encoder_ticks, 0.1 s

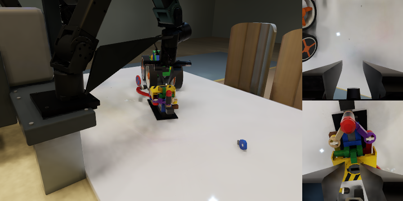R joints 13 121 72 -30 -10 -43, 385 -135 136, 11 23 -97, -83 55 3, 23. L joints 12 65 30 -28 7 -68, 248 279 223, 42 0 -91, -88 23 -41, 37. Camera -146 -737 383, 56 74 -37, 79 -61 0
2195,3422,2863,1710,1936,1553,23,2183,2784,2385,1728,2124,1276,37

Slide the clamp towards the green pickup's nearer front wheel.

2191,3410,2836,1741,1916,1459,23,2183,2784,2385,1728,2124,1276,36
